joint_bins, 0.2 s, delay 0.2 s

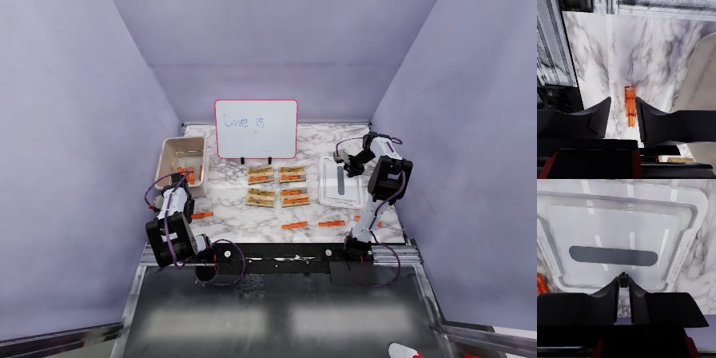R joints -14 118 91 -68 -22 -102, 373 -368 53, 2 38 -93, 100 -6 -1, 19. L joints 20 73 39 -51 -23 -72, 161 405 39, -8 40 -91, 100 6 -6, 51. Camera -169 40 957, 49 0 -87, -1 -100 0

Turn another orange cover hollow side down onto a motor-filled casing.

147 106 99 140 120 142 0 128 130 125 134 128 128 153
